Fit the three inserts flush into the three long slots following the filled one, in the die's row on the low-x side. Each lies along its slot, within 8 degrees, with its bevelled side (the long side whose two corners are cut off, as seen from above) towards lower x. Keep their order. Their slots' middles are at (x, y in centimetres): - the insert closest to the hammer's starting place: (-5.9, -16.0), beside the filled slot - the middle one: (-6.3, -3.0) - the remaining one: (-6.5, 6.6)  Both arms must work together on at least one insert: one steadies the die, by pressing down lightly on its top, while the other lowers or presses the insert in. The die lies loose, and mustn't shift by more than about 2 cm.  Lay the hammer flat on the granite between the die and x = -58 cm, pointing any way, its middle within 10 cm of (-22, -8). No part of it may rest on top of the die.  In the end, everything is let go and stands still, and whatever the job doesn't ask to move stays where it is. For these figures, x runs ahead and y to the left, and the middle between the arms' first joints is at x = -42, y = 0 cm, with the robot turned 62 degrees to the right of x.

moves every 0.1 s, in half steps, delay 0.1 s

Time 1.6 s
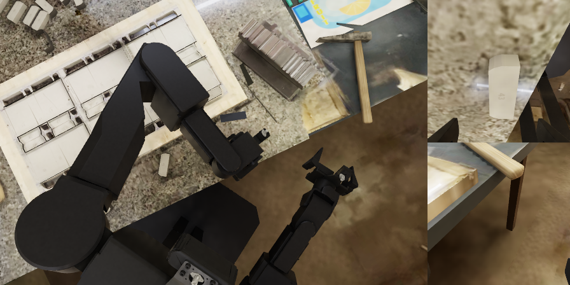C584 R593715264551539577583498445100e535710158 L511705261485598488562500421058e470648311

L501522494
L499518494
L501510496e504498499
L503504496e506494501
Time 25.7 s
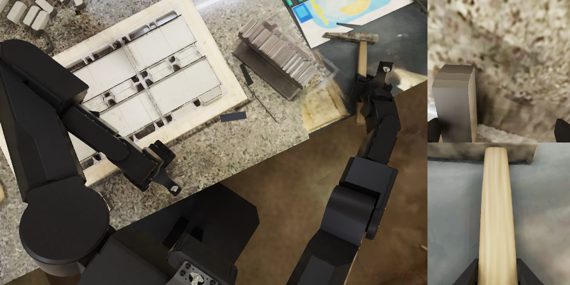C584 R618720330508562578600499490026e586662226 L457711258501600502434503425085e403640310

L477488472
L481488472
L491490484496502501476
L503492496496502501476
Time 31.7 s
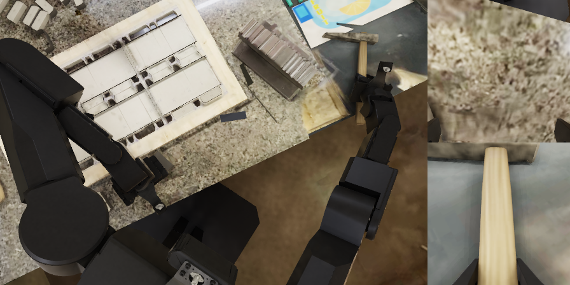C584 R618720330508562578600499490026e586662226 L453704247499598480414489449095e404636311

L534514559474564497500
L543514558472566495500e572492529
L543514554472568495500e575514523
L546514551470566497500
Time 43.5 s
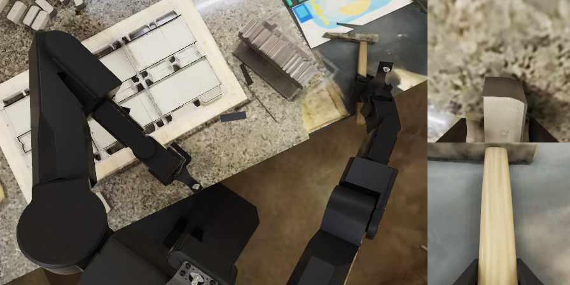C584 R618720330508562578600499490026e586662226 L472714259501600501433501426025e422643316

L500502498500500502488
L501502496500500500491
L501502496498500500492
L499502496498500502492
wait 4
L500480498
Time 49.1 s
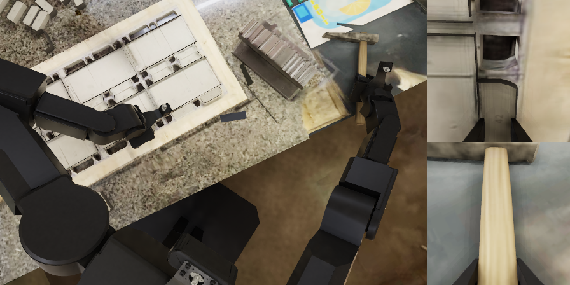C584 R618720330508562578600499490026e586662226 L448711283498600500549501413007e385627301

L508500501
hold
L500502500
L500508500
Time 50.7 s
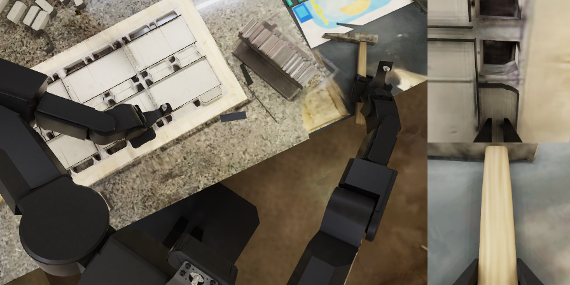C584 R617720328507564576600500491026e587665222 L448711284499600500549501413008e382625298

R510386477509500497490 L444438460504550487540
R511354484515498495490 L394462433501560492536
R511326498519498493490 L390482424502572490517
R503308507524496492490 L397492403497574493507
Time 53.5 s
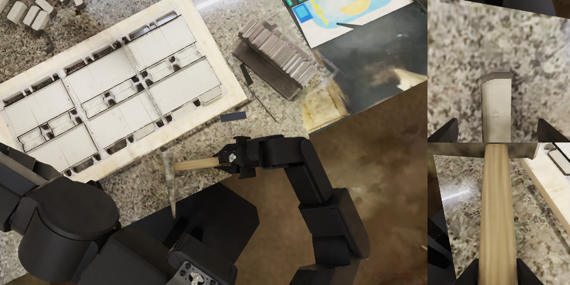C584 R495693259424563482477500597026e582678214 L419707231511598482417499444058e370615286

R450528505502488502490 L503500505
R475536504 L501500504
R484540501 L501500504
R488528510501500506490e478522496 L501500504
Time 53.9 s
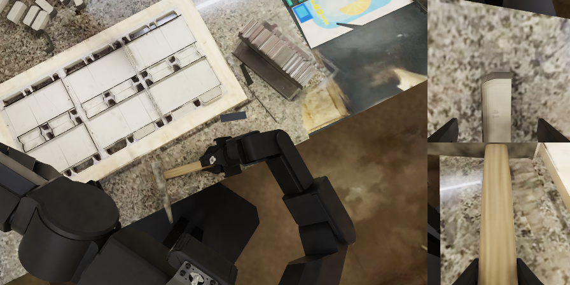C584 R492705258426564479474501596026e576681218 L419707231511598482417499444058e370615286

R488518512501500506490e482514501 L501500504
R492498513503500507490 L501500504
R488486512503502507490 L501500504
R486478510503500507490 L501500504
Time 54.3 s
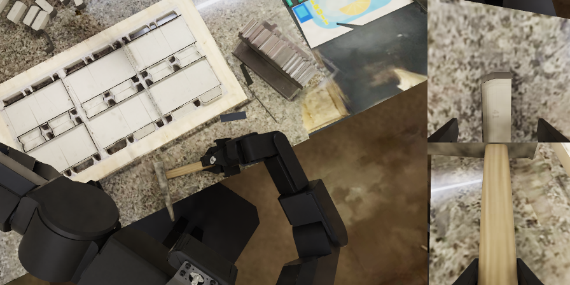C584 R492708258426564479474502597026e575684216 L419707231511598482417499444058e370615286

R488478510503498507490 L501500504
R488478508503498507490 L501500504
R486478508503500507490
R486476508503498507490
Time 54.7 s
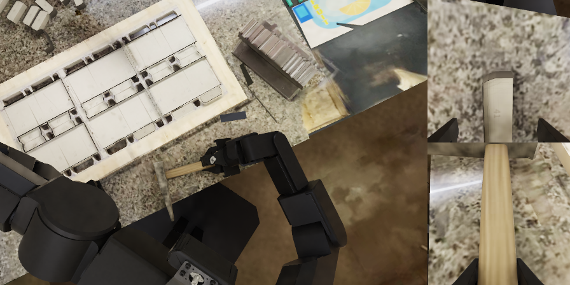C584 R492709258426564479474502597026e574684216 L419707232512598482417500444058e370616286

R488476508505498507490
R486486508505498507490 L500510502
R486494508503500507490 L500522502
R486500510501500506490 L500530498
R488504508503500507490 L501532496
R490502512503500507490 L495528491498500500500
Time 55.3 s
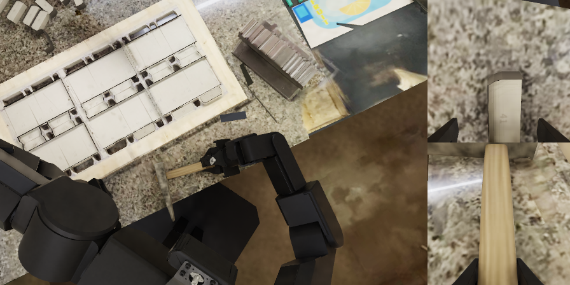C584 R492712258426564479474501596026e573686215 L420712233512598484417501444058e371620287

R488500512503500509490e491502505 L495526493
R488500512503500507490e494498509 L491516492498500502460
R492500511 L497506493498500502460
R492494511 L495500491498500502469
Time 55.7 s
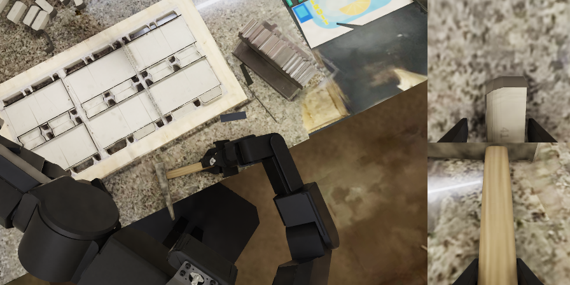C584 R491715258425562479473500596026e571688214 L420715233513598484417502444024e371623288

R492490513 L499500492498498500489
R492492509502502502527 L497500491496500501491
R492492509502502502527 L497500491498502502492
R493490507502500502524 L499500496498500500492
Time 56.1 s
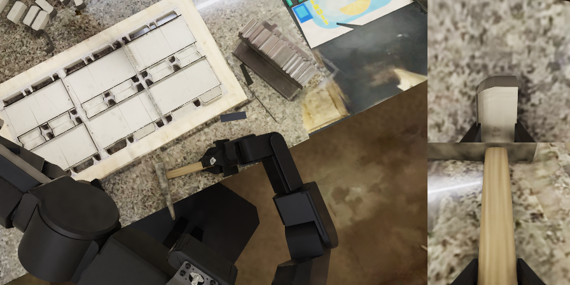C584 R491715259424562479473500596047e571688214 L419715232512598484417501444022e371623288

R495492505502500502505 L501500494
R495494505
R495494505
R495494505
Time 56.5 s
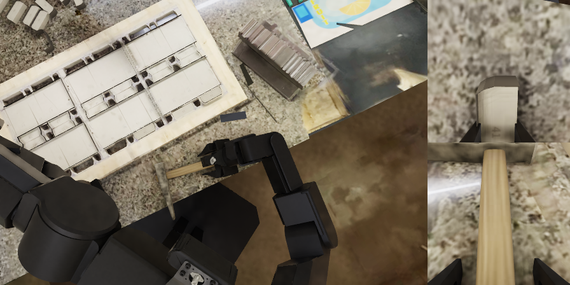C584 R491715259424562479474500596052e571688214 L420715232513598483417501444022e371621288

R495494505 L498478498
R495492505 L498456498
R505478507 L497434518500518500490
R517462507e543452524 L500420533500534498490
R537436511e569418534 L506448580508556491490
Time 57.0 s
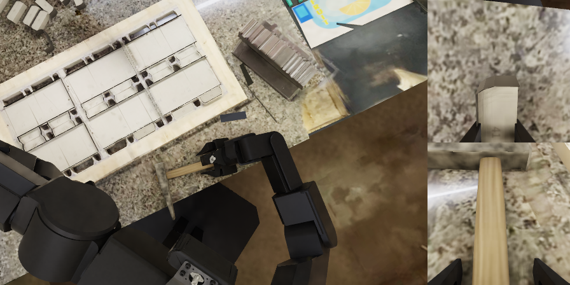C584 R489710260421557479475500597052e573684216 L416706234507597478411497455022e369612285

R561424511506496491500 L494476590505580493490
R548436506503496492500 L510494603508584491490
R528458501503496494500 L514494592505584493490
R513482496 L532494571501586494490
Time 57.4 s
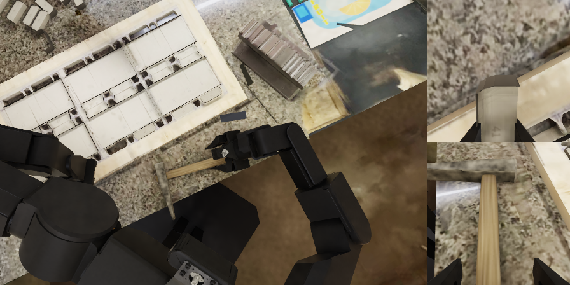C584 R498697262423560479473499596052e583672221 L413704257494598481403499526022e369604282

R509498494 L537492553496584499490
R509502495 L562494553498586498490
R507500497e514482502 L575496546495582495490
R507502497e514480502 L562504531493564495490
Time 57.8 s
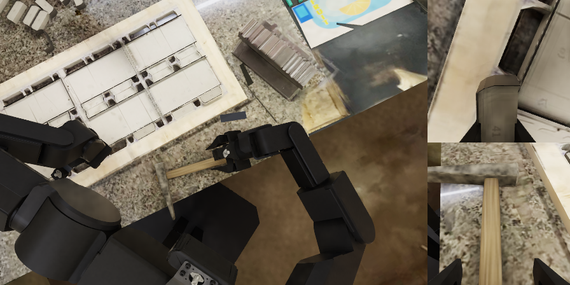C584 R497697262422559479473499596052e584670222 L423702266483597484435501576022e370611286

R511502498503500494500 L539510543502546498490
R509502497 L524508537507524497490
R509502495 L519510522505504495490
R507500497 L506508509
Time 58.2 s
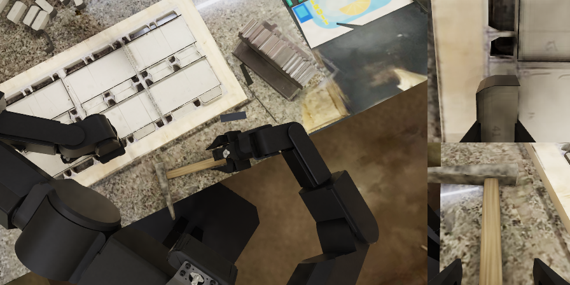C584 R498697262423560480474499596052e585668222 L427704271480597489452500587022e370621287

R507500497e511482504 L509510508
R507500497e511480504 L507512505
R513502498501498494500 L505512505
R508500499 L504512503
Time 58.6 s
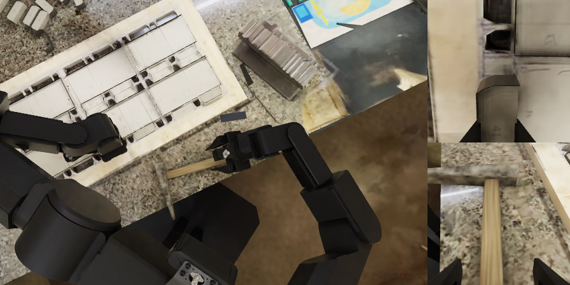C584 R498697262423560480474499596052e586667222 L427706272481598490451500587022e370623287

R507502497 L504514501
R507502497 L504510499
R507500497 L502504498
R507500497
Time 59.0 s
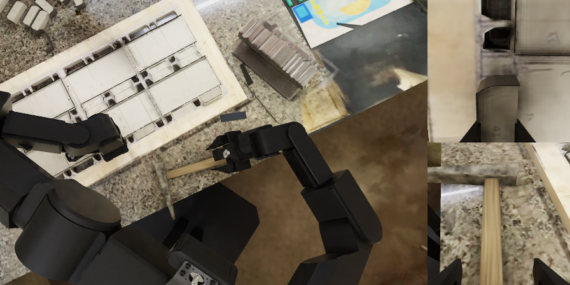C584 R498697262423560480474499596052e586667222 L428708272481598490451500587022e370624287

R507500497
R507500497
R509502497
R506500499
hold
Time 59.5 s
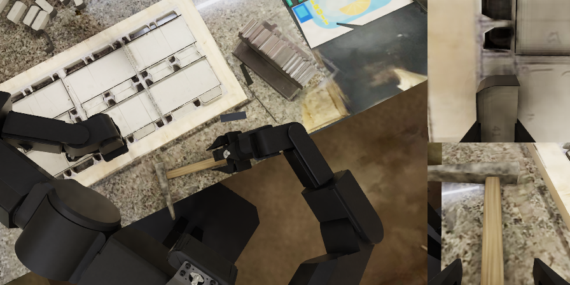C584 R498697262423561480474499596052e586666222 L428708272481598490451500587022e370625287

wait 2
L502504500
L502510498
L504514501
L502514498
L502508502
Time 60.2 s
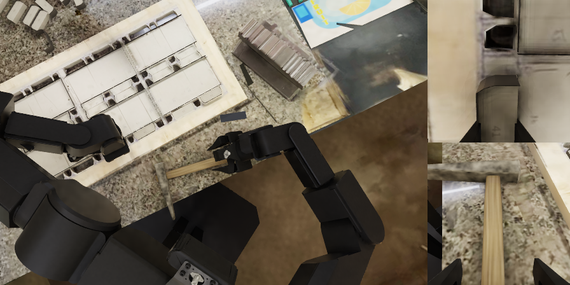C584 R499697262423561480473499596052e586666222 L428710272481598490452500588022e370626287

hold
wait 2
L500502500
L498504498
L498506498
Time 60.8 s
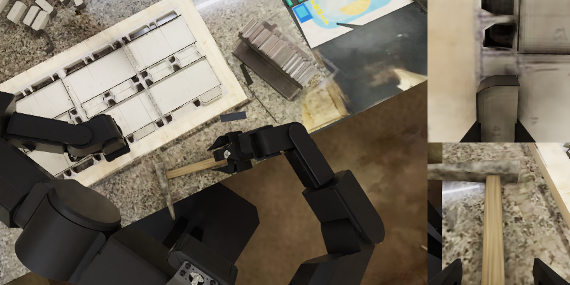C584 R499697262423561480473499596052e586666222 L428710272482598490452500588022e370627287

L498508498
L500510498
L498510498
L498506498
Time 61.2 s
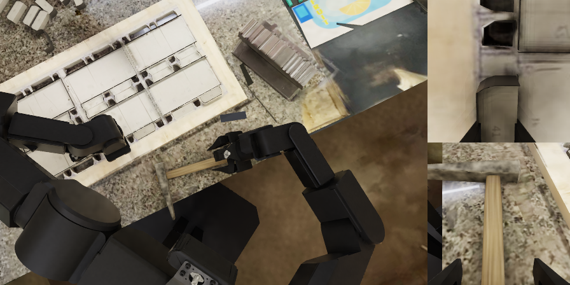C584 R499697262423561480473499596052e586666222 L428711273482598490451500587022e371628287

L496502497
L498502498
L497502495
L498502498
L498502498
L498502498
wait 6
L498498498500500502514
L500494500500500500509
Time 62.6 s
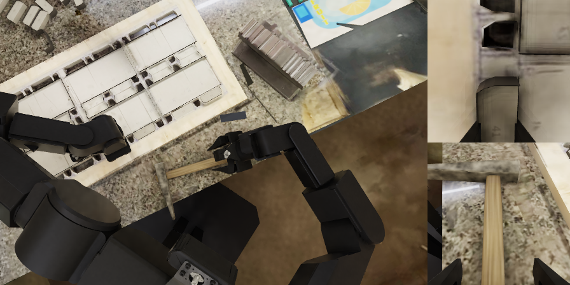C584 R499697262423561480473499596052e586666222 L428712272481598490452499588028e371628287

L502490498498500500505
L500484498
L504484503502500498479
L504486501500502498480
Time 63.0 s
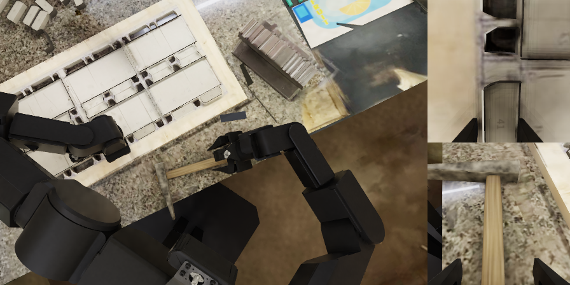C584 R499697262423561480473499596052e586666222 L428712272480597489451500587018e371628287

L504492501500502498492
L504498503
L504498503
L504502503
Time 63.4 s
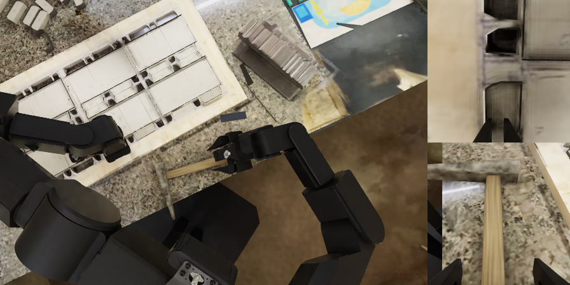C584 R499697262423561480473499596052e586666222 L428712272480597489452500588008e371628287

L502506502
L502506502
L503510505e507500507
L500500500
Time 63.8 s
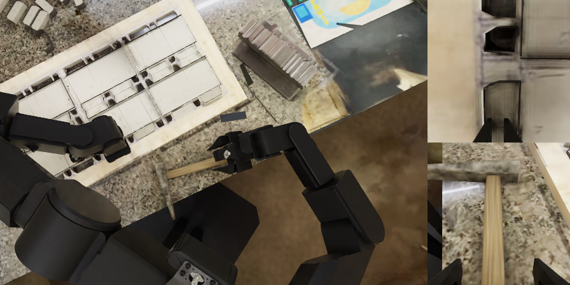C584 R499697262423561480473499596052e586666222 L428712272480597489452500588008e371628287

L500500500
L498498500
L498496500
L498494500
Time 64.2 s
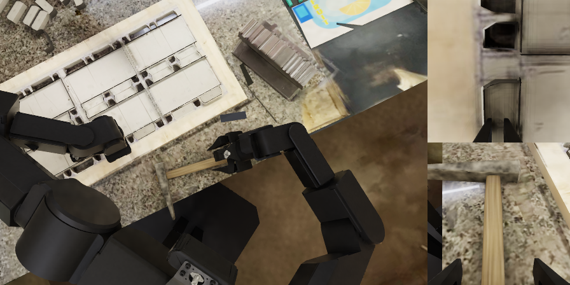C584 R499697262423561479473499596052e586666222 L428712272481598490452500588008e371628288

L498492500
L498492500
L500480498
L500464498
L504440503502502498540
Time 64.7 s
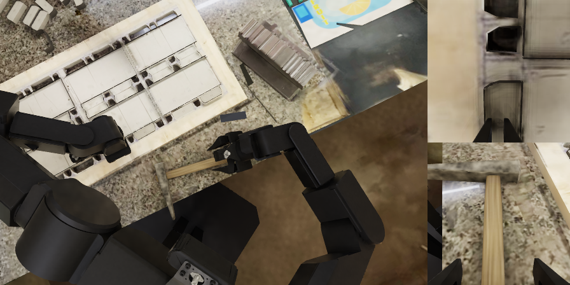C584 R499697262424561479473499596052e586666222 L427709271479597487451501587016e371624288

L507420507505502497540
L509430506505502495527
L510446504505504495508
L508468499
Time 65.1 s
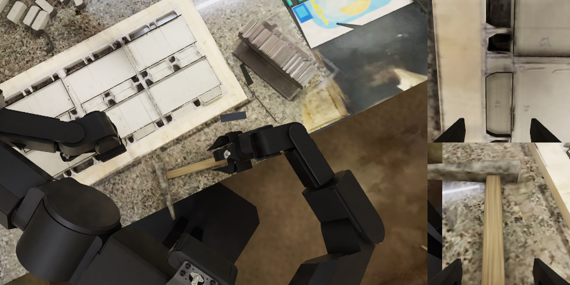C584 R499697262424561479473499596052e586666222 L427700271480597488451501587049e370618287

L508480503
L506488501
L506488501
L504488501
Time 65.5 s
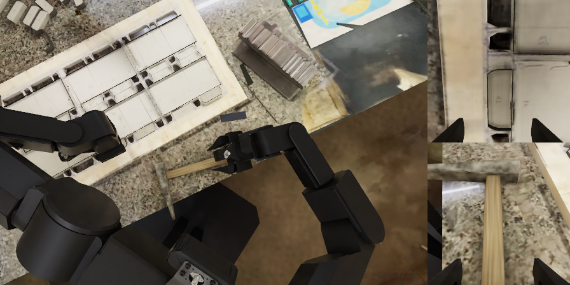C584 R499697262424561479473499596052e586666222 L427699272480597488452500587049e370617286

L506488501
L504488501
L506488501
L504488501
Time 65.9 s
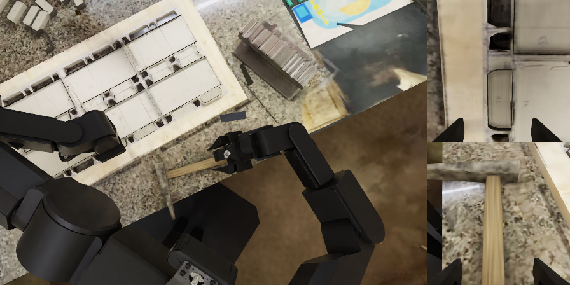C584 R499697262424561479473499596052e586666222 L427699272480597488452500588049e370617286

L506488501
L504488501
L506488501
L504488501
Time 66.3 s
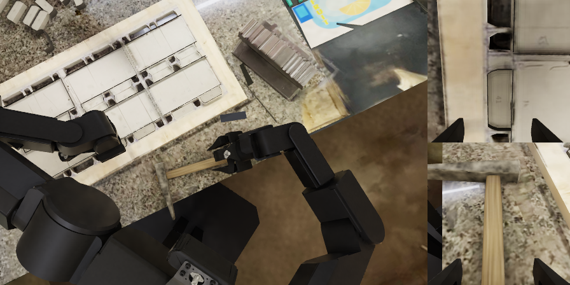C584 R499697262424561479473499596052e586666222 L427699272480597488452500588049e370617286

L506488501
L504488501
L506488501
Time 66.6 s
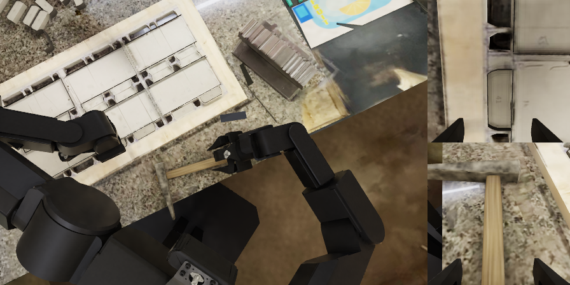C584 R499697262424561479473499596052e586666222 L427699272480597488452500588049e370617286

L504488501
L506488501
L504488501
L506488501
L504488501
L506488501
L504488501
L506488501
L504488501
L506488501
L504488501
L506488501
L504488501
L506488501
L504488501
L504488501
L504488501
L504488501
L504488501
done
